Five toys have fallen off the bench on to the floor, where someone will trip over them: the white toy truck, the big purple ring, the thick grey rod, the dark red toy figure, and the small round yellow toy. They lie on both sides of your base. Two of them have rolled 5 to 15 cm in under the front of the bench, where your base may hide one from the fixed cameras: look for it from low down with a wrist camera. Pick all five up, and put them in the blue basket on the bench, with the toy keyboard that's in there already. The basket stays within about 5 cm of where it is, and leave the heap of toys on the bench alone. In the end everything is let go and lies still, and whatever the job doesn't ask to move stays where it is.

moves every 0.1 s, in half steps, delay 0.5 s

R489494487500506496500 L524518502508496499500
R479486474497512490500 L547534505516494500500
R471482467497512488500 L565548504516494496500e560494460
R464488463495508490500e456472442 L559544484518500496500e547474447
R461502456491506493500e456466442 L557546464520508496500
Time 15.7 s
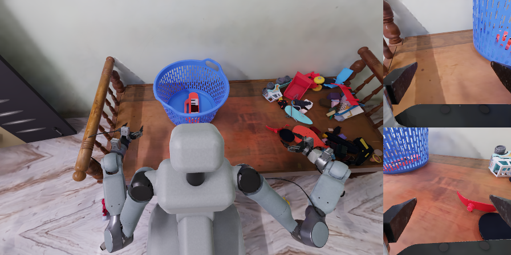C559 R639744382449529581585501553102e616723252 L410742404517527595598500482102e415755248

R463508451489506493500 L546554457516508496500
R467512453489504495500 L533544445510510499500e507444447
R470512457490504497500 L522528434504514502500e480426444
R474514460490504499500 L517524428502514504500
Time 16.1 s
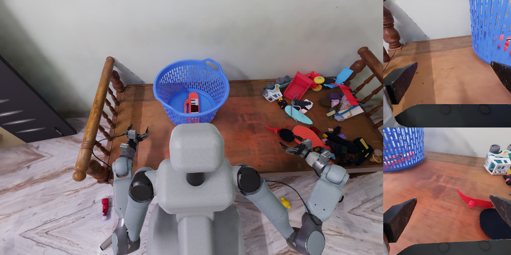C559 R635742376459534584589497545102e608721244 L420747404514513598599503485102e423753242

R476514460490502499500 L509518429500514504500
R476516458490502499500 L503516427496512502500e482420458
R478518458490502499500e467464471 L501510428496512504500e476414460
R478520458490502499500e469460473 L503512425494514505500
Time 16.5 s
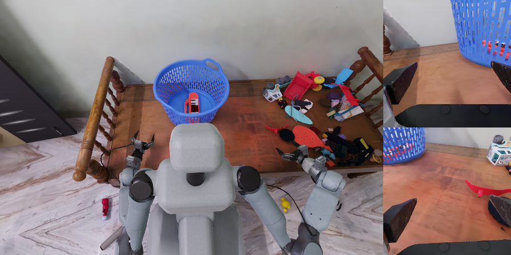C559 R628744367463542583591498542102e600716234 L427754393522503597597505478102e428743231

R480520458488502499500 L499512426492512503500
R480520458488502499500 L497512426492510503500
R484522457488502499500 L497512426492510503500
R488522457488504499500 L493512426490510503500e492420481
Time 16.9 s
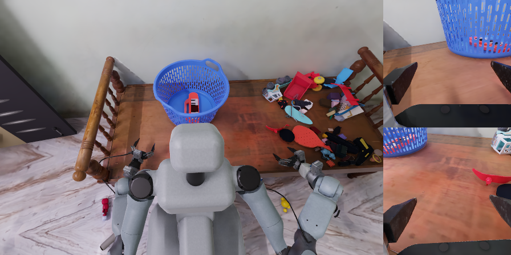C559 R623748357465548580592500540102e592711228 L429756376533503594594507467102e426727221

R490524457488504499500 L493510426490510505500e492420485
R494526456488502501500e481456486 L493512426488510505500
R498528456486504501500e487452489 L489512427488508503500
R502530456486506501500 L489512427488508503500
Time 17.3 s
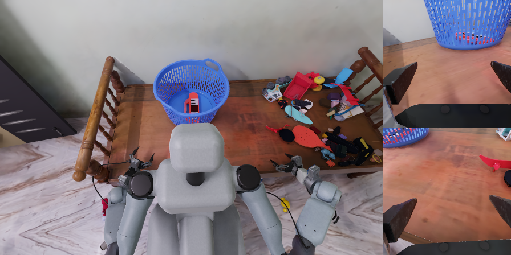C559 R620753349467555577593503537102e586705224 L429757361540508591591507459102e426712216

R504530457488506499500 L485514427486508503500
R506530459488504499500 L481514428486506503500e529460491
R508528459488504501500e494464497 L481514428486506505500e537472492
R512530459490504501500e496464496 L473514432486502505500
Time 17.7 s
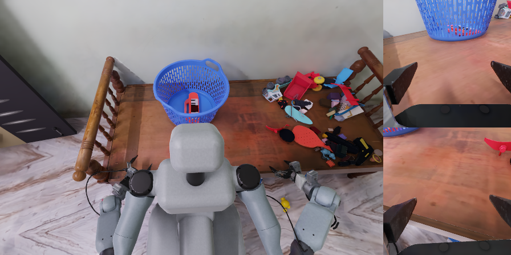C559 R620758340469561573594506534102e581699221 L428759347547515587588506452102e427698213

R514532458488506499500 L469514433484500506500
R516532458488506499500 L469518431484500504500e532480495
R516530460490506499500 L465520435484498504500e532494495
R516532460490504499500 L456522442486494505500
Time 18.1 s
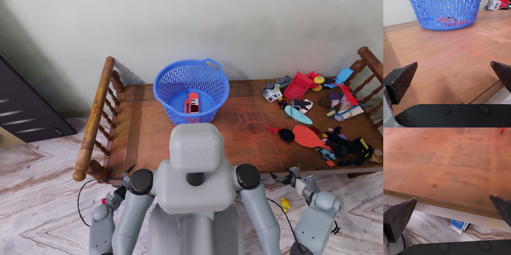C559 R621763332471567569595509531102e579694220 L425761332550524583585504447102e431689212

R516532460490504501500 L458524442486494505500
R516532462492504501500 L456530444484494506500
R516532462492504499500 L455536450484492504500
R514532462492504499500 L455538450484492504500e504502500
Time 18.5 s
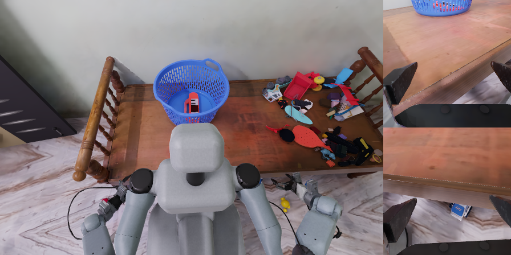C559 R623769325474572565596510527102e578690219 L420764320550533580585501447102e435685211

R516532460492506499500 L455542454482490502500e504506500
R516532460492506499500 L454544458482488502500
R516532460492504497500 L454544462484486504500
R516530460494504497500 L452544461482484504500
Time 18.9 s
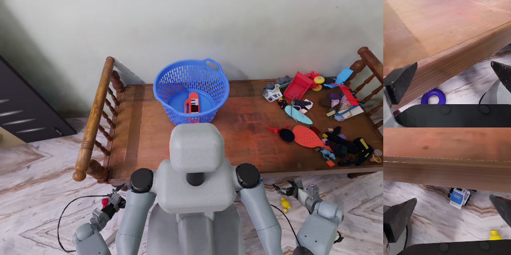C559 R627775318476575561596511524102e578690219 L412770310545543578587499451102e437682211

R516530458494506497500 L454546458482484502500
R516532458494506497500 L456546458482484502500
R514530460496506498500 L457544456480480504500
R514530460496506496500 L457542454478480504500
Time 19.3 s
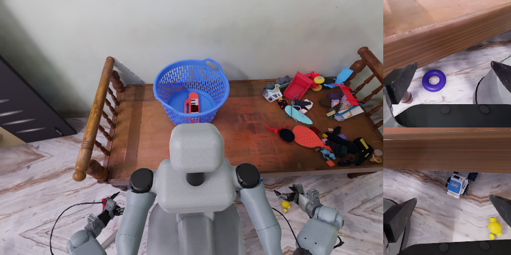C559 R630782309479579557597511521102e577689219 L402780300537555575591494460102e436683211

R514530458495506494500 L461538450478478504500
R512528461498508496500 L463534449478476506500
R508518475498506498500 L479520466486484505500
R506516475498504496500e494490499 L485514473490488505500
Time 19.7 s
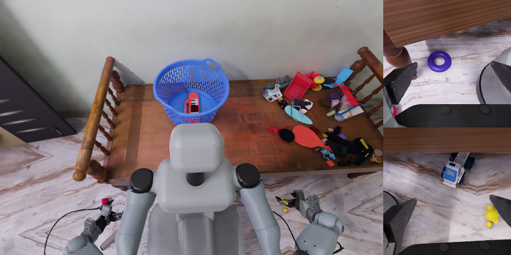C559 R633788302482582555598510517102e575690219 L394788293528564572595492471102e437682211

R508516475500504496500e492488499 L483514472488486505500
R505518469500506496500 L483514470488486503500
R506514477500506496500 L488510477490488503500
R501508488 L493506487494494503500
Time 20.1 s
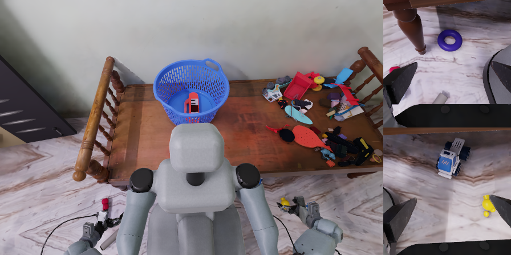C559 R635793295487583553599507513102e573690218 L387795284515574565599492486102e439680211

R501506492e504486502 L497504488496496502500
R503508488500502498500e504484502 L493506489496494502500
R502508484 L494506484494492503500
R501506488500504498500 L495504486494494503500
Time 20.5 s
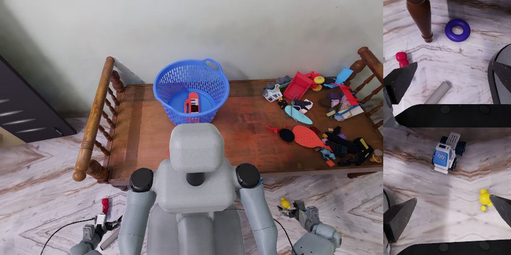C559 R636796291491584554599504510102e571689218 L383797278507579560600494496102e442678211

R501506488 L495504486496494502500
R499506488 L493504487496494502500
R501506492e506486501 L495504490496496502500
R501504494e506486501 L498502496
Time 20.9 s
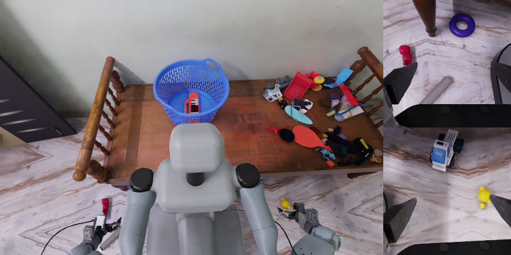C559 R637797289493584554600503509102e571688218 L382798276504581558600496500102e444677211

hold
hold
hold
R510518503498502500489 L506524518504502498477
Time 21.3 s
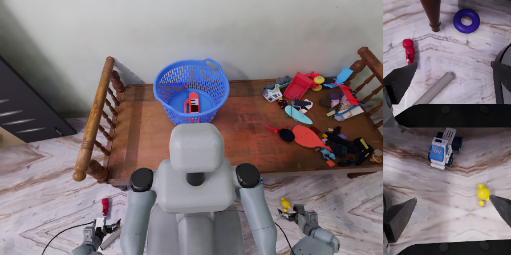C559 R637798287494584554600502507102e570688217 L381799273501583556600497503102e445677211

R523536506498504500488 L510546537505508493477
R527546507500504500491 L511556549507510493483
R527548505 L513554547508508495495
R527548505498502500500e544520514 L516554545510506495500e456540504
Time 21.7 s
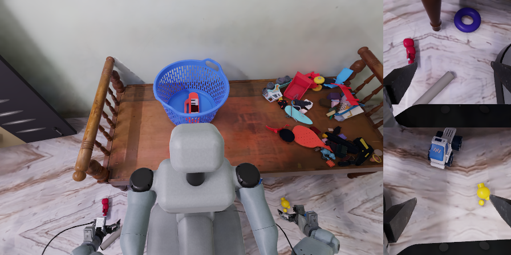C559 R638799287494584553600502507100e572688218 L381800274501583556600497503099e443679211

R529546507e546514516 L517554547510508495500e450536507
R527546505496502502500 L522554544506506497500
R529548505496504502500 L524552544506504499500
R529546507498504500500 L527550546508504499500
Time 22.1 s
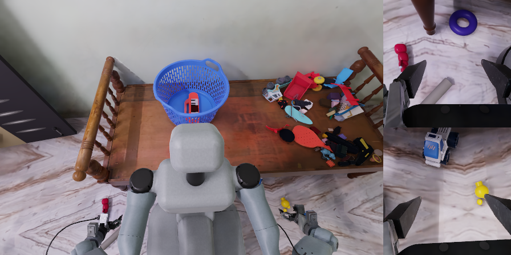C559 R642806288495585553600502505090e577692219 L383809281507580559600494497079e438686211

R529548505498504498500 L525550548508504499500e465536509
R527548505496504500500 L527550548508504499500e461534512
R527546507 L533550545506506499500
R529546507496502500500 L532550543506504499500
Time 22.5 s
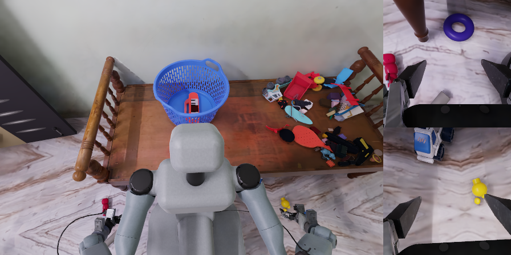C559 R648815290495586552600503504090e584697222 L388820290511577563599492492079e431694212

R529548505496504498500 L529548547506502499500
R529548507496504498500 L529548547504502502500e483546516
R527548505494504501500 L531548549504504502500e481544516
R529546507494504501500 L535548547504506502500
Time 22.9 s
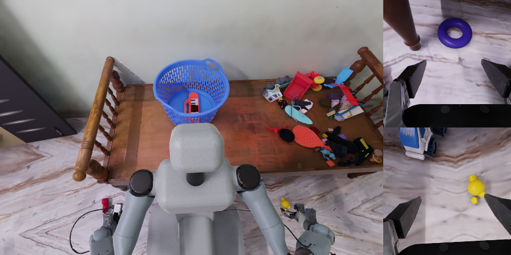C559 R653825291496586550600503502090e590704225 L393830300513574566599493489079e426703214

R529546507494504499500 L531546547506504501500
R529548505494504499500 L531546547
R529548507494502499500 L531548547504502502500
R529546507494502499500 L531546547e490548523
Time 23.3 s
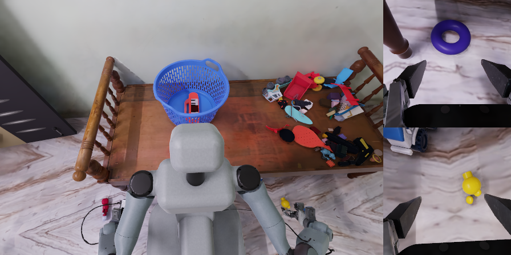C559 R659834293498588547600503499090e595711230 L400840309514572568599494486079e425713216

R527542507494504499500 L529542545502502502500e488542523
R522538504494504499500 L528536537502504502500
R519532504 L523530530
R515526505496502498500 L514526525500502502500
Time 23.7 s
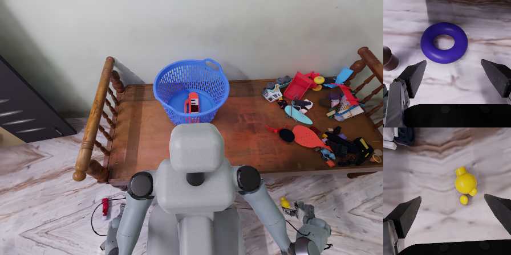C559 R665844294500590543600502497090e601718236 L407850320514570570599496483079e424724221

R512520503 L512522519
R508514503 L508514515
R508512501 L507512511e489508509
R506510501498500500500 L505510510502500502500e487506507
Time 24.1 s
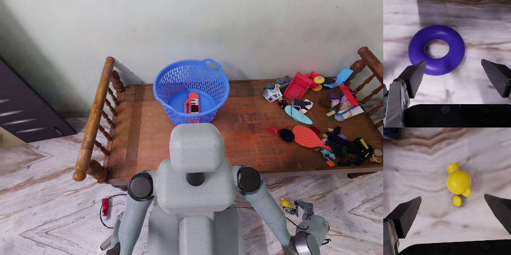C559 R669851295501591540600501495090e604722240 L412856326515569571598498482079e423731224

R504510504 L507510509
R504510504498502500500 L507512509
R506510501 L505510512
R506508501498500498500 L505508510500502502500
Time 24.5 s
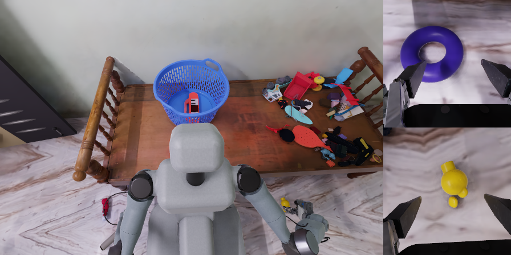C559 R671854296502592539600500494090e606725243 L414860329515569571598498481079e423735226

R504506502 L502506504
R500504502
hold
hold
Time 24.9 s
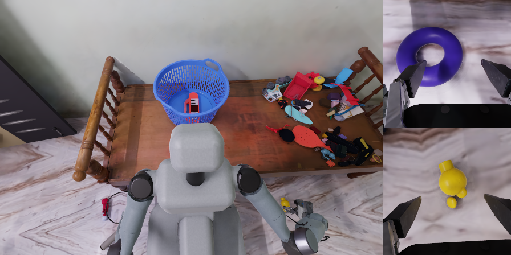C559 R672856296502592538600500493090e606726244 L415861332515569571598499481079e422736227

hold
R501526514500492500500 L504524520494500501500
R503548526498484500500 L508542535488500501500
R503550528500484502500 L508540543490500503500
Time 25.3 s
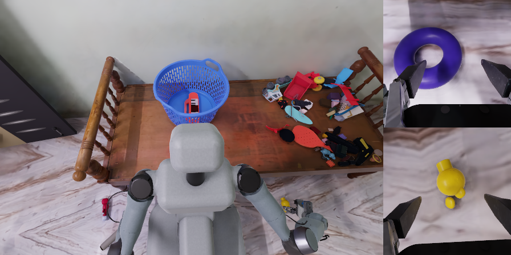C559 R673857297503593537600499495090e608729248 L415863332515570570598500480079e422739229

R504538518500488502500 L505532532492500503500
R503534506498492500500 L506528522494500501500
R501528508 L504522518494500501500
R499522508500496500500 L504520516
R499518506 L501514514496500500500
R501516506500498502500 L501514510
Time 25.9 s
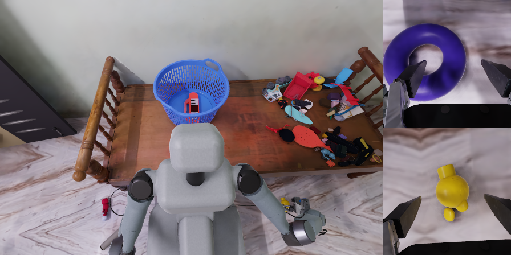C559 R673866302498593537600500506090e611734255 L417871339513575565598500480079e422744233

R499514506500496502500 L501512510498500502500
R501512506 L501512508496500502500
R500514504 L505512508e489506511
R498512502500498500500 L503508510e489506511
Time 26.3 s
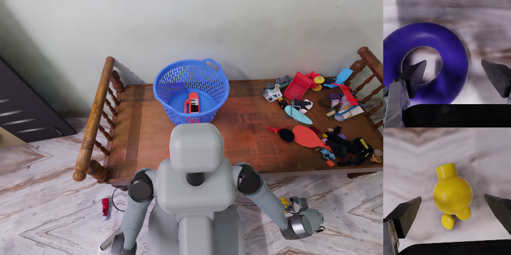C559 R673870303498593537600499508090e612738260 L417874341513577563598500480079e421747236

R500504502 L502506504
hold
hold
hold
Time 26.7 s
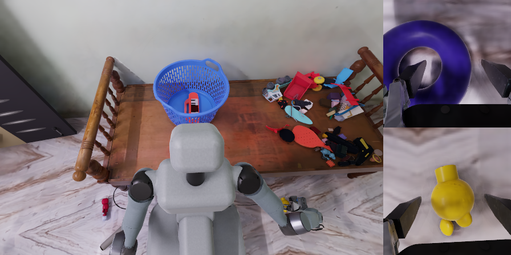C559 R673872304496593537600500510090e612740263 L418877344512578561598500480079e421749238

hold
R498500500500500500460 L500500500498500500460
R498500500500500500460 L500500500498500500460
R500500500500500500460 L500498502500500500460
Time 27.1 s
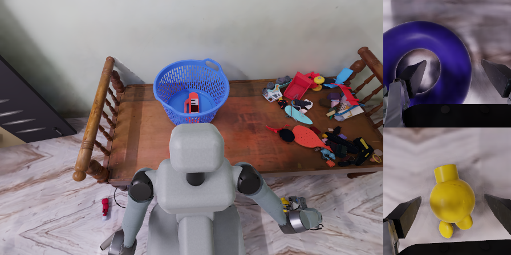C559 R674873304496593537599500511090e613741264 L418877344512578561598500480079e420750239

R500502498500500500460 L498498500500500500460
R500502498500500500460 L498498500500500500460
R500502498498500500460 L500500500500500500460
R500500498498500500460 L500500500500500500460
hold
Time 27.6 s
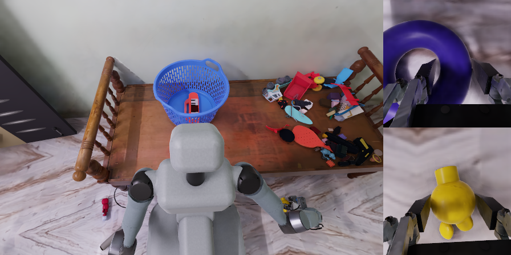C559 R673873305496593537599500511058e613741264 L418877344512579561598500480042e420750239

hold
hold
hold
L495462468514498497490
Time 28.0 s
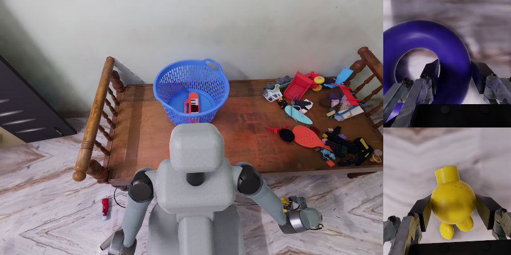C559 R673873305496593537599500511058e613741264 L418877344512578561598500480042e420750239

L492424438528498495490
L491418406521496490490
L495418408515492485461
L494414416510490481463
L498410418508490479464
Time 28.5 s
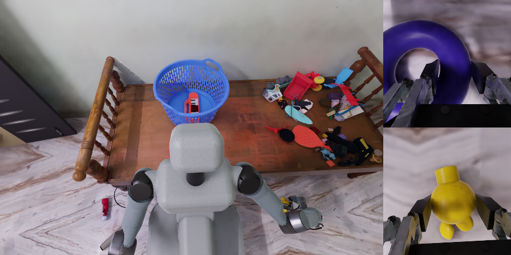C559 R673873305496593537599500511058e613741264 L417871342513573568598501481041e421744235

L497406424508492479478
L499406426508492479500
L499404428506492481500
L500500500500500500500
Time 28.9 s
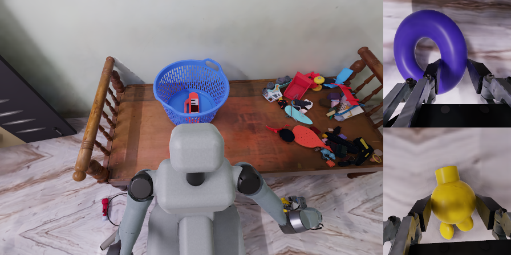C559 R673873305496593537599500511058e613741264 L416856327515564576599493486023e422731225

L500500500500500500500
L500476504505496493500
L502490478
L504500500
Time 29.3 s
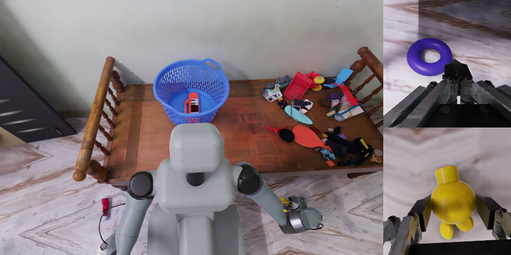C559 R673873304496593537599500511058e613740264 L415836312519556581597478492000e423717218

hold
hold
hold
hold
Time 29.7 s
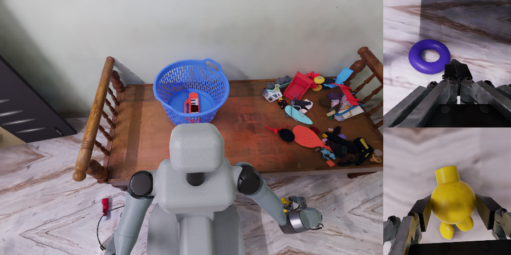C559 R673873304496593536599500511058e613740264 L414836312518556581597478493000e424713216

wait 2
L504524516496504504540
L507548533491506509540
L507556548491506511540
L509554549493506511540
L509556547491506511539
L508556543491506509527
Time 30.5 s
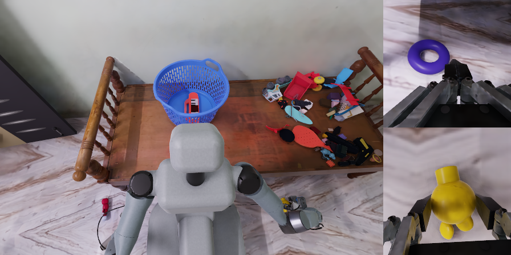C559 R673873304496593536599500511058e613740264 L415838313519557580597479492007e423715217

L506554546491506511512
L506558544491506511500
L508556545491506511500
L506556544491506511500
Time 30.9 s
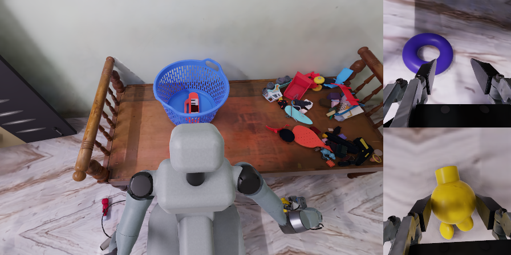C559 R673873304496593536599500511058e613740264 L417850321518565574598486489066e422724221

L506550542493506509500
L503542534493506509500
L501534526495504507500
L500522518
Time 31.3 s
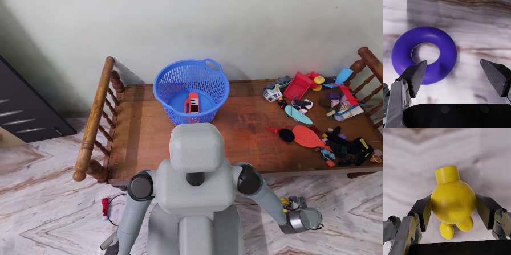C559 R673873304496593536599500511058e613740264 L419863331516572568599493484077e420735228

L499520512496502504500
L499520510497502506500
L499514514
L499514510498500504500
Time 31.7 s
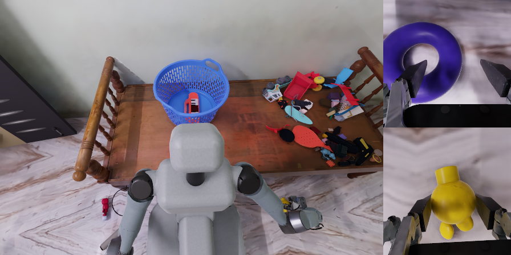C559 R673873304496593536599500511058e613740264 L421871337515575564598496481077e420743233

L499514508496502504500
L499512510
L497512508498502502500
L499510506
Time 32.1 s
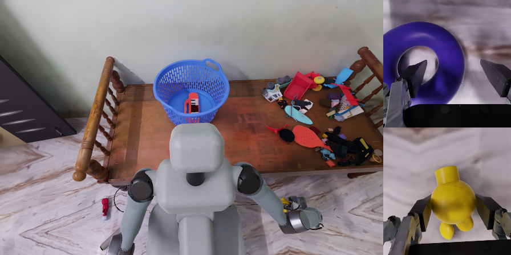C559 R673873304496593536599500511058e613740264 L421874339514577563598498480077e419746236

L498506504
hold
hold
hold
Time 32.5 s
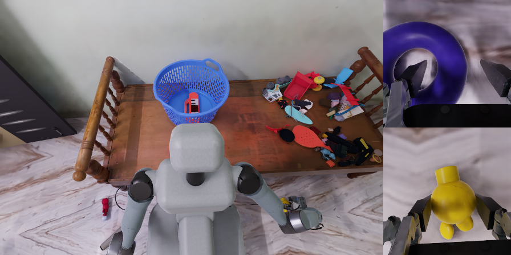C559 R673873304496593536599500511058e613740264 L421877341514578561598499479077e419748237

hold
hold
hold
L498500500500500502460
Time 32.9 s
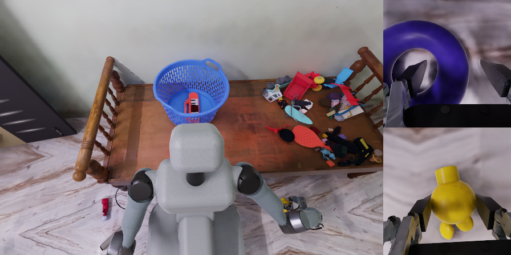C559 R673873304496593536599500511058e613740264 L421878341514578561598499479077e419748238

L498500500500500502460
L500498500500500500460
L502498500500500500460
L500500500500500500460
L500500500500500500460
L500500500500500500460
hold
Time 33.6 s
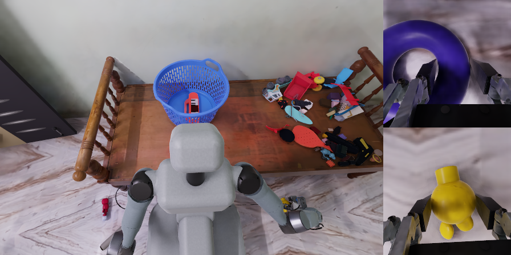C559 R673873304496593536599500511058e613740264 L421878341513578561598500479042e419748238

hold
hold
hold
L499484488504498500490
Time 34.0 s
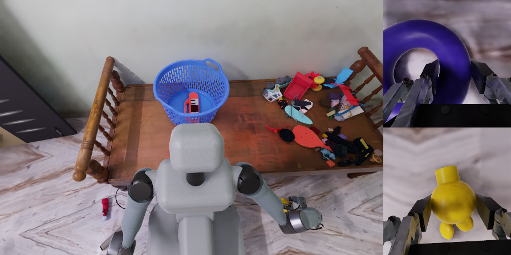C559 R673873304496593536599500511058e613740264 L421877341514578562598500479042e419747237

L496468476508498497490
L492454463512498497490
L492444461516500496490
L492428442515496490490
L491414429514490483490
L490408421510488479490
L490406423508488479490
L493404428508488479490
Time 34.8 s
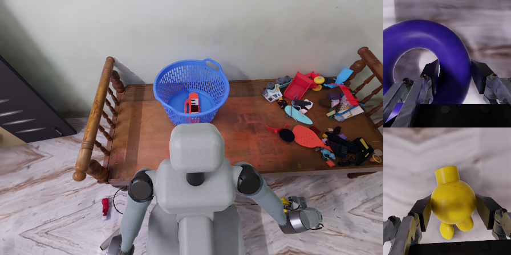C559 R673873304496593536599500511058e613740264 L420869336514572568598500480042e420740231

L495404428508488479490
L497400432508490481490
L498400434508492483490
L498396440508492483490
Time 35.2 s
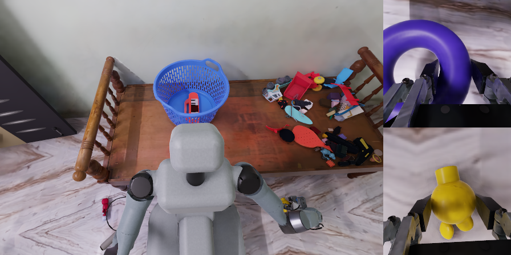C559 R673873304496593536599500511058e613740264 L418850321518563575598487488042e421724222

L498396442511494485490
L503390449513496489490
L504388455513498489490e543424488
L505382469513500493490e553432489
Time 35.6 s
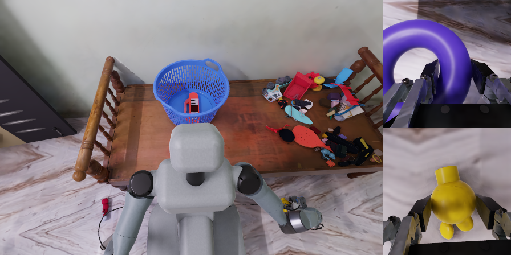C559 R673873304496593536599500511058e613740264 L417829308520555581596473495042e423706215

L502382482516502496490
L508378499520506498490
L511380509520508502490e552454499
L515384527523512506490e560470496
